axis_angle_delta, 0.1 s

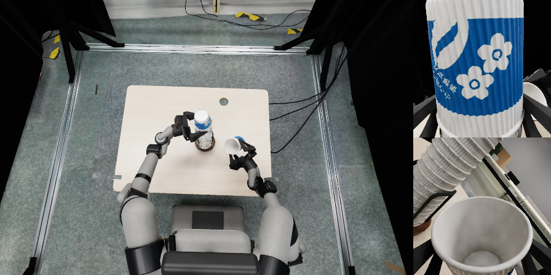R 422 -112 177, 82 56 -7, 43 -54 72, 73. L 490 37 268, 23 -96 14, -97 -23 0, 78. Camera 74 9 1340, 31 1 -95, 3 -100 0

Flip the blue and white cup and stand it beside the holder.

right position: 0.1 0.0 -2.4; rotation: 0.80 0.58 -0.17 10.5; gripper: 7.0
left position: 0.0 0.0 0.0; rotation: 0.67 0.73 -0.10 0.1; gripper: 7.5
